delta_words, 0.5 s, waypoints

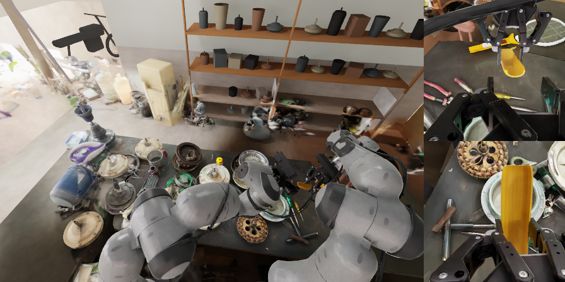R 482 861 528, -56 82 -14, -23 0 97, 36. L 384 793 506, 80 57 20, 24 0 -97, 61. Camera 1111, 0 71 71, 100 0 0

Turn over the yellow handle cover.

R right 0 tipaway 0 close 36 L right 51 down 34 away 11 tipaway 0 close 1
